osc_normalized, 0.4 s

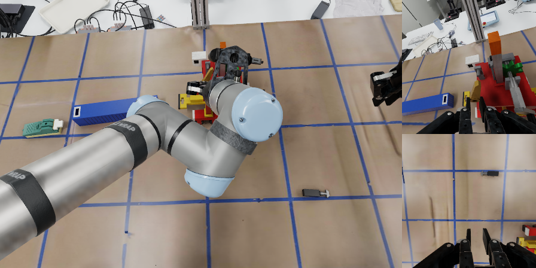R 472 -402 291, 0 0 -100, -1 100 0, 23. L 568 -13 237, 67 27 -69, 4 -94 -33, 19. Camera 178 -25 797, 41 4 -91, -2 -100 -6

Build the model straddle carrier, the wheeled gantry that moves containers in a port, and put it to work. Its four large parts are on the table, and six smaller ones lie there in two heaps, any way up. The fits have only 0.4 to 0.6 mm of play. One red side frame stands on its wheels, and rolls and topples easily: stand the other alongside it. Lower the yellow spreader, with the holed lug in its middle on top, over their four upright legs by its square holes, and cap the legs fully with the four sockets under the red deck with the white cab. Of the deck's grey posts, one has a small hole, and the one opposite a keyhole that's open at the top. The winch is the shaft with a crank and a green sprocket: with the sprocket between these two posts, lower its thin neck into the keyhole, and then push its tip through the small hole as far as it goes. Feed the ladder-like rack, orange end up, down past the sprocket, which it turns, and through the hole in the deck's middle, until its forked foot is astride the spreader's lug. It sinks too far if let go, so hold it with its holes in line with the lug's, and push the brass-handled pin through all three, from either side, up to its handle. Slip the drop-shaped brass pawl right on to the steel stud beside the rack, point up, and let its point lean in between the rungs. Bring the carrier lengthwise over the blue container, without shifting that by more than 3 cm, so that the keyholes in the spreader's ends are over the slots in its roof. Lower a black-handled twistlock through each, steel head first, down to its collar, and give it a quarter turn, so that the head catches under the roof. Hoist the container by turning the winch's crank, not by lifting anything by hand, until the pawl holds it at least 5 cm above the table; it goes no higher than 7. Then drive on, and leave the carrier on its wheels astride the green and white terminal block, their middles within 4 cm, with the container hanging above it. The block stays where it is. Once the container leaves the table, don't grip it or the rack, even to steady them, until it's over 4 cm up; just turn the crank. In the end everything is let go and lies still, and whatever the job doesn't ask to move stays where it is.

[0.000, 0.000, 0.000, 0.000, 0.000, 0.000, 0.47, 0.090, 0.001, -0.008, 0.001, 0.004, 0.001, 1.00]
